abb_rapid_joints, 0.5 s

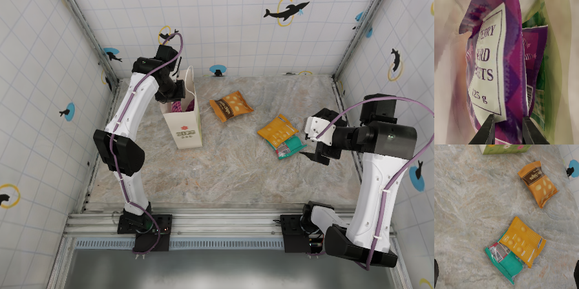R joints -13 60 91 -94 -39 -87, 182 -237 349, 49 53 -69, 87 -26 42, 96. L joints -19 111 119 -77 -1 -19, 417 181 245, 36 -9 -93, 3 -99 10, 18. Camera -174 0 943, 49 3 -87, 1 -100 -3
T_ROB_R: MoveAbsJ [-13.3,60.5,91.0,-93.9,-39.4,-86.9], vmax, fine, tool0;
T_ROB_R: g_MoveTo 95.7;
T_ROB_L: MoveAbsJ [-18.6,111.3,119.4,-77.0,-1.4,-19.2], vmax, fine, tool0;
T_ROB_L: g_MoveTo 18.3;

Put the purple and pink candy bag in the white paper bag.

T_ROB_R: g_MoveTo 95.8;
T_ROB_L: MoveAbsJ [-17.4,116.8,119.6,-79.2,-0.2,-18.5], vmax, fine, tool0;
T_ROB_L: g_MoveTo 4.9;
